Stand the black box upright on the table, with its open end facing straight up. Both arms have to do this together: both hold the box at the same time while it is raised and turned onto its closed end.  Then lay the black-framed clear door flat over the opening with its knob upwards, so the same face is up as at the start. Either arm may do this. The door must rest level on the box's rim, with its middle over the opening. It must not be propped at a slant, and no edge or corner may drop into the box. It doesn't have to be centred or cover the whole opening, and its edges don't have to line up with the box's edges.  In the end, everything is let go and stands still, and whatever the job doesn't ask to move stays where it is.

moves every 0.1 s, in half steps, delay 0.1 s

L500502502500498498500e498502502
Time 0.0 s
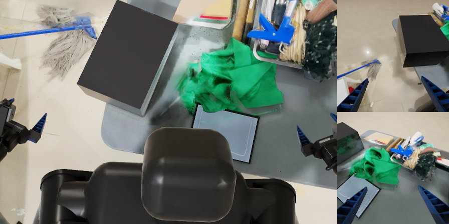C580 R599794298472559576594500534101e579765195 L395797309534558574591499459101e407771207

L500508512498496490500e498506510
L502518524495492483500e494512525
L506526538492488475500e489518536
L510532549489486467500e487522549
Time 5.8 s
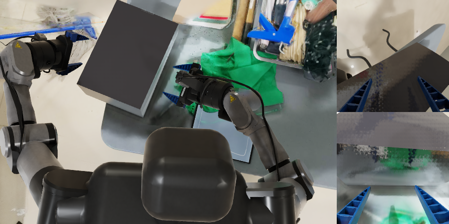C580 R495840341425556537538490592068e572784256 L426839365554577534532444577069e405768283

R482506513500500500460 L523508505500500498460
R484506513500500500460 L523508505500500500460
R484506513502500500461 L523508505500500500460
R481506511502500500477 L523508505500500500475
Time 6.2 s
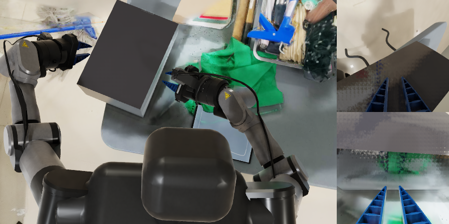C580 R492841343426556537538490592006e569784259 L430840366554577534532444577007e407769283

R481506511500500500494 L523508505500500500493
R483506511 L525506504
R484506513 L525508504
R485504508 L520506501
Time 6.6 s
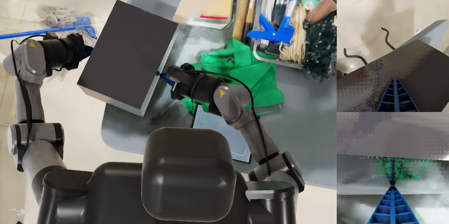C580 R488843346426556537538490592000e566784261 L434842367554577534532444577000e409770283

R487500506 L516502498e495504491
R488500504 L512502496e492504489
R486498504 L511504492
R486492502 L513498492502500498500
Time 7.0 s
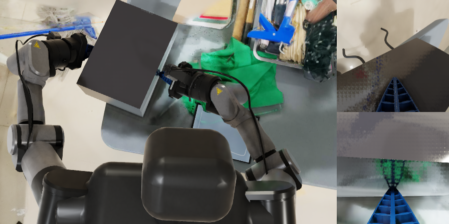C580 R487843347426556537538489592000e565784263 L435842368553577535531444577000e408771282

R488484502504498499500e509496507 L513492492
R488472502510498498500e516496502 L511482492505502493500
R486460502514498498500 L512474496509504493500
R484458500512498500500 L509474495509502493500
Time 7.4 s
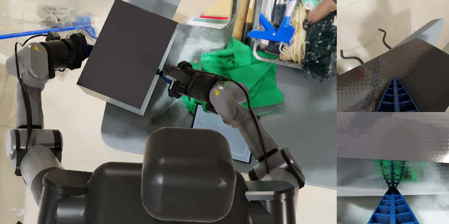C580 R487841347428557540538485591000e567783262 L435838368554575538531440574000e407772279

R486460502514498498500 L509472495511502492500
R486460504518498497500 L510472496515502490500
R484458502518498497500 L510472496515502490500
R486472498510498498500 L511484494507500493500
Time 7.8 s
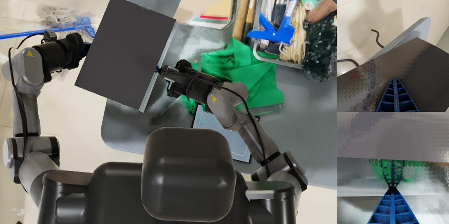C580 R487835348430555545537474589000e569784260 L435833368557568545528432567000e405774275

R488482498 L514496496
R490490500 L516500496
R490490500 L516500496
R490490500 L516500496
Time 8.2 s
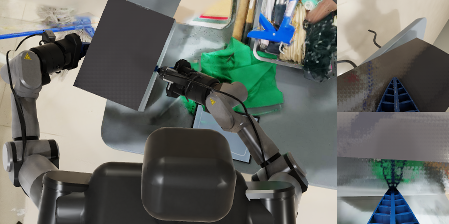C580 R487834348430556545536473589000e569784259 L434832368557568547527431567000e405775272

R490490500 L516500496
R490490500 L516502496
R490490500 L516502496
R488488500 L516500496
R488488500 L516500496
R490490500 L516500496
R488490500 L513500494
R488488500 L513500494
R488476500512500500500 L514488496509502493500
R488464502523500494500 L514476498521502489500
R484462500523498494500 L512476496522502486500
R486460498525498494500 L511476494522502486500
R490458498527498494500 L515472494524500484500
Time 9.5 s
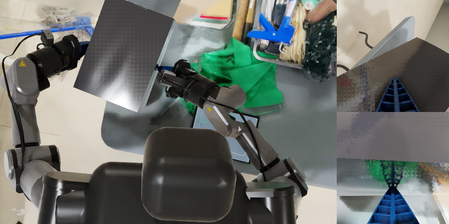C580 R487829349434552554533456583000e569785255 L435827369561555556524419554000e406778268

R487464494522498497500 L515478494518500487500
R493468493523498494500 L519482491520502487500
R497464492529498493500 L525476490526502486500
R497470492522498497500 L522486488518500487500
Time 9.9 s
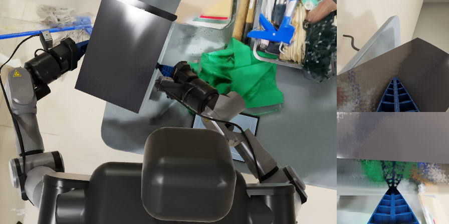C580 R488824349437546563529439574000e569786249 L436821368565540565517409538000e408781263

R500474490519498495500 L526488488517502489500
R506472489523498494500 L534484487522504488500
R508474485523498494500 L534486483520502487500
R510480484521498495500 L535490480518502487500
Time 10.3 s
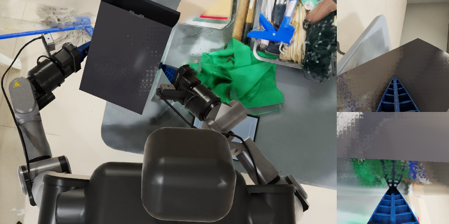C580 R492820347440540569525427564000e570786243 L439818367566526570511404524000e413784260

R512480484521498495500 L537492480519504489500
R513482482519498495500 L541494479516504487500
R504484485512498498500 L532496483511504490500
R504490485512498498500 L532500483509504493500
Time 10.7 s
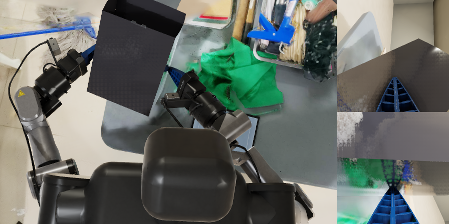C580 R496819345441535573521419555000e573786238 L443817364567513573506401513000e418787258

R510490484517498495500 L535500480515504492500e511506490
R515496481517498495500 L541504475515504490500e513506492
R506496485510498498500 L531508481507504493500
R506500485510498496500 L531506481507504495500
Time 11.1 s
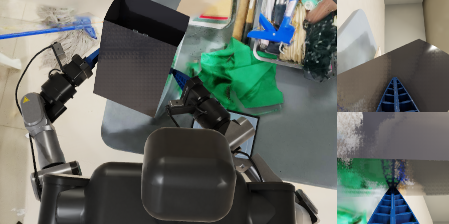C580 R500818342442529576518414547000e576784234 L447817362568504574502400503000e420788257

R507498483516498496500 L535506476509504495500
R511504478517498495500 L538508474509504493500
R503502483512498498500 L529506479507504493500e499500496
R501502482510498496500 L527506480505504495500e495500491
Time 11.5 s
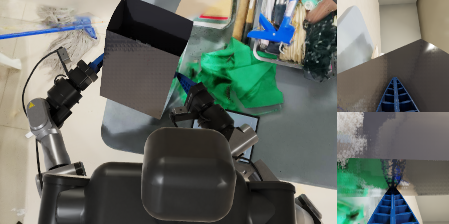C580 R503819339443523578515409538000e578783230 L450817359567496574499400496000e422788256

R505502477516498496500 L530514471502506498500
R506506473517498495500 L532514469504506497500
R501506482510500496500 L527508478504504497500
R491502479510500496500 L516504475
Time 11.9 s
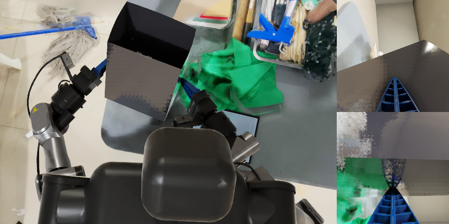C580 R505820336443518580511405529000e578783227 L453819356568494574499400494000e422789253

R484500474514498496500 L509504468
R481502471514498496500 L507506465e482498474
R482500478508498497500 L508504474e481496483
R482502478506500499500 L510510472
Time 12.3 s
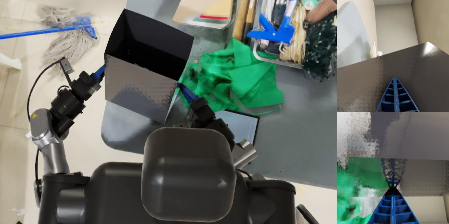C580 R504821332444513582508403521000e576783224 L451820351567494574498400494000e421789250

R482502476508500499500e497500496 L510506470
R482502474508498499500e502500498 L507506469
R482502476506496499500 L508506472
R483502480 L508506474
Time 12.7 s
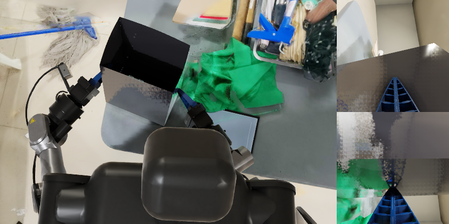C580 R503822328444510582506401516000e575783222 L450821347567494574498400494000e419788247

R481502481 L508506476e484496490
R481502481 L509506478e482494491
R485502482 L511510478498506498500
R485502484 L511508478
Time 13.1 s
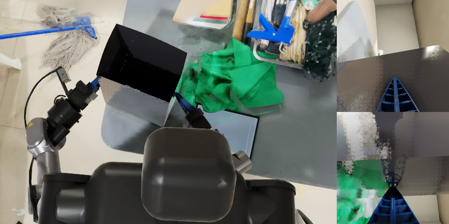C580 R501823325444510582506401516000e574783221 L449822344567494574498400494000e417788245

R486502486 L511506480
R488500490502498500500 L514504484
R488500490 L514502484
R486500490 L512502484
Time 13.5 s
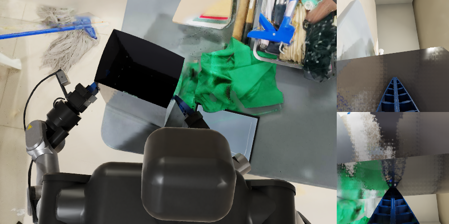C580 R501824323444509582506401515000e573783220 L448823343567494574498400494000e416787244

R486500488 L512504484
R486500488 L512504484e489496496
R486500490e503500504 L512502484e487496496
R487500492e503500506 L514506484
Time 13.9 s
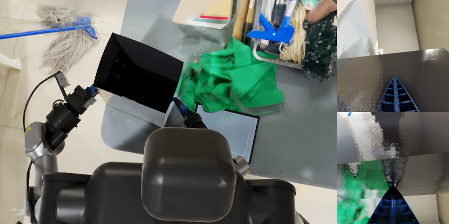C580 R500824321444509582506401515000e573783219 L447823341568494573498400494000e415787244

R487500492 L514506486
R488500490 L514504486
R488502490 L514504486
R488502490 L514504486
